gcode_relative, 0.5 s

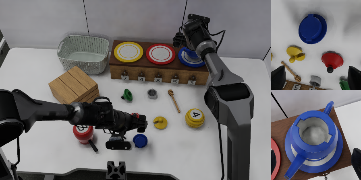R 562 -218 184, 55 -17 -82, -28 -96 1, 99. L 250 -9 99, 39 -31 -86, 16 95 -27, 79. Camera -205 -59 891, 61 5 -79, 9 -100 0

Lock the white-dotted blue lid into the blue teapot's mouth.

T1 G91 G1 X-0.5 Y0.1 Z0.2 A0.0 B0.0 C0.0 S100.0
T2 G91 G1 X-18.2 Y-12.8 Z-17.5 A7.1 B14.4 C14.3 S77.9
